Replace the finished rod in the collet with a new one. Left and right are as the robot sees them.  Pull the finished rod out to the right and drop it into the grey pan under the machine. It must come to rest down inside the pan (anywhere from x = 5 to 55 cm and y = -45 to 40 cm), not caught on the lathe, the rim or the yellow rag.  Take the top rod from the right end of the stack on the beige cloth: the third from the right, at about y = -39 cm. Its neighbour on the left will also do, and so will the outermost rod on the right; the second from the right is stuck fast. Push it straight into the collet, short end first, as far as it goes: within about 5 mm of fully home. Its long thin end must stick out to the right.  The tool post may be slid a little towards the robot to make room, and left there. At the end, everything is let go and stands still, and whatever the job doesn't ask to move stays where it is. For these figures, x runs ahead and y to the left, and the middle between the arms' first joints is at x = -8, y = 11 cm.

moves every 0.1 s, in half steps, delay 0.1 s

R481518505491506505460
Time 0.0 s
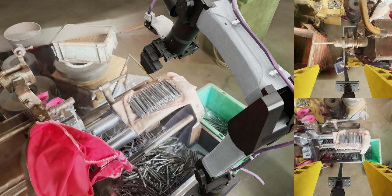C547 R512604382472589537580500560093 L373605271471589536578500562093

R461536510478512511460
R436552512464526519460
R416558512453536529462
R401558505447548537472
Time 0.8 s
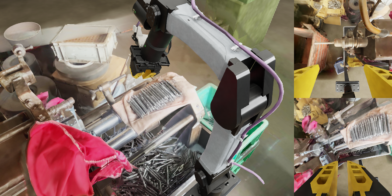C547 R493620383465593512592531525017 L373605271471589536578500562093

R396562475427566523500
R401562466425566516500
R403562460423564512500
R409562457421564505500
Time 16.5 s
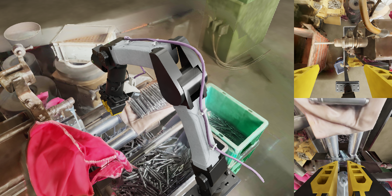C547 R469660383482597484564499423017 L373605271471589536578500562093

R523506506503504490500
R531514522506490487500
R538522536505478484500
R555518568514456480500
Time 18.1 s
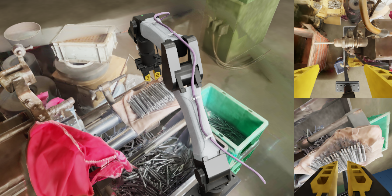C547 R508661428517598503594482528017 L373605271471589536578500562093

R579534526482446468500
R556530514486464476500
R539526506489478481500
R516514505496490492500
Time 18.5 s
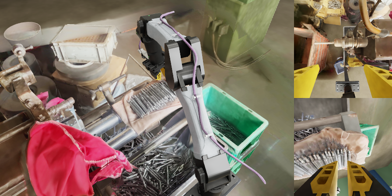C547 R516663432525597504583476551017 L373605271471589536578500562093

R502502507501498498500
R502502507
R502504507
R505506507
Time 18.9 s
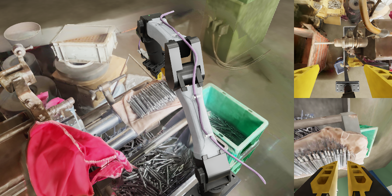C547 R517662432525597505581476553017 L373605271471589536578500562093

R506506505
R508506506
R506508505
R507508503
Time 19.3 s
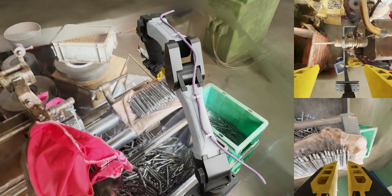C547 R516662433525597505581476553017 L373605271471589536578500562093

R509510502
R509510502
R507510503
R507510503
R507510503
R507510503
R513516497494506495500
R518520491488510490500
R522534489484510487500
R527556486480512484500
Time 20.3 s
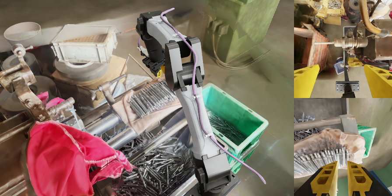C547 R516660433525597506582476552017 L373605271471589536578500562093

R529552487486510486500
R525532497498508490500
R523522500501506493500
R523522506505506494500
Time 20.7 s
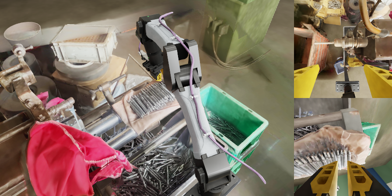C547 R517665431528596499582477552017 L373605271471589536578500562093

R521512515509506495500
R521510515509506495500
R522506518511506496500
R521506515511506496500
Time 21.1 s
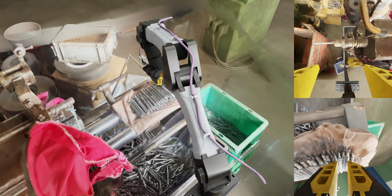C547 R517669430528596497582477552017 L373605271471589536578500562093

R521502515509506495500
R521502515509506495500
R521516509502504494500
R519532505498500493500
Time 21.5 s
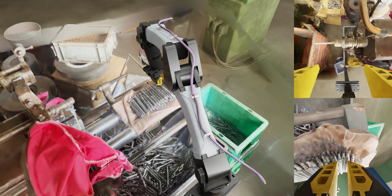C547 R517669430528596498582477552017 L373605271471589536578500562093

R519532505498500493500
R519530505498500493500
R519530505498500493500
R519530505498502493500
R519530505498502493500
R519530505498502493500
R519530505498500493500
R519530505498500493500
R519530505498500493500
R519530505498500493500
R519530505498500493500
R519530505498502493500
R519530505498502493500
R517526504498500493500
R514524501497500495500
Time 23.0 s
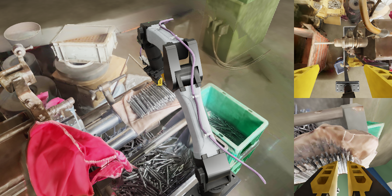C547 R518670431528596499583477551017 L373605271471589536578500562093

R511522499497500495500
R511520499497500495500
R511520499497500495500
R511520499497500495500
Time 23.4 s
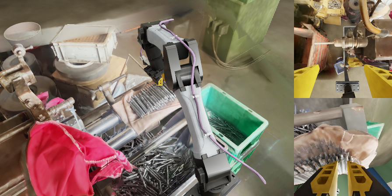C547 R518670431528596499583477551017 L373605271471589536578500562093

R511520499497500495500
R511520499497500495500
R511518499497500495500
R510518498497500495500
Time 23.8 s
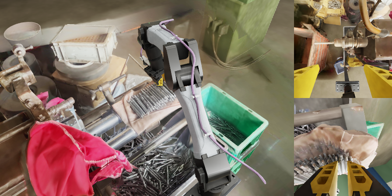C547 R518671431528596499583476551017 L373605271471589536578500562093

R510516498497500495500
R510516498497500495500
R510516498497500495500
R510516498497500495500
R510516498497500495500
R508516496
R507516498
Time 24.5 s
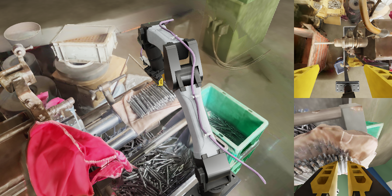C547 R519671432529596499582476551017 L373605271471589536578500562093

R505516497
R503512497
R503512497
R503512497
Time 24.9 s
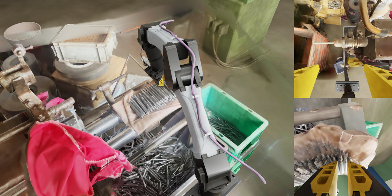C547 R519671432530595499582475551017 L373605271471589536578500562093

R503512497
R503512497
R503512497
R503512497
R503512497
R503512497
R503512497496500499484
R503512497496500499484
R498510493494502501493
R498508493494502501493
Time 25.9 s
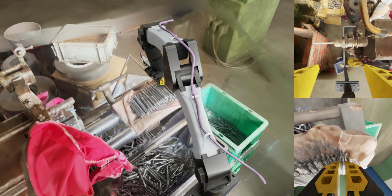C547 R519671432531595500581474552008 L373605271471589536578500562093

R499508494496502502493
R499508494
R498508493
R498508493
R499508494
R499508494
R499508494
R499508494
R498508493
R499508494
R499508494
R499508494
R499508494
R498508493
R485458496505500507493
R471406497514496511493
R451396478516510518493
R430384459518524522493
R390380445525550533493
R356386433529568544493
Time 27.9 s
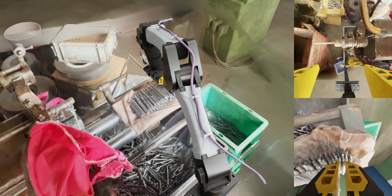C547 R517668431529596501585473546008 L373605271471589536578500562093

R344404412523584547493
R346420401517594549493
R353430399511602550493
R358432395507606549493
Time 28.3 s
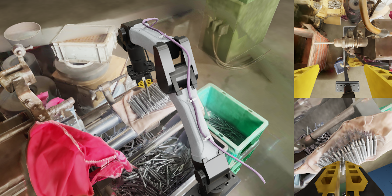C547 R497663418519598500597481513008 L373605271471589536578500562093

R365430390503608547493
R369430386499608546493
R374430382494604542493
R378432381490600541493
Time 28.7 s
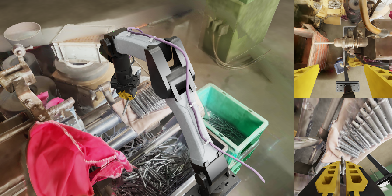C547 R481663401508599494594490466008 L373605271471589536578500562093

R385434394491578536493
R392436405492558532493
R406434429497538529493
R423434440500524526493
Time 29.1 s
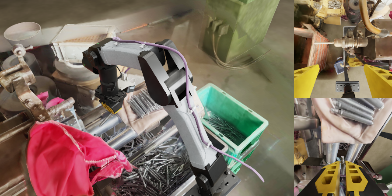C547 R468664386500599489578493438008 L373605271471589536578500562093

R446432459501516524493
R463432473500510523493
R479448485500506516493
R486466491498504509493
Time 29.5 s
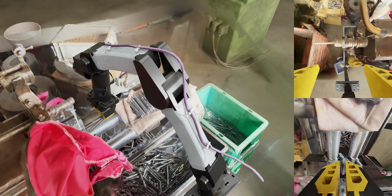C547 R463664382498599489574494433008 L373605271471589536578500562093

R485464490498502509493
R483464489498502512493
R482464488498502512493
R483464486497502510493
R483464486498502512493
R483464486498502512493
R483464486498502512493
R483464486498502512493
R481464485498502512493
R483464489498502512493
R486466491500502510493
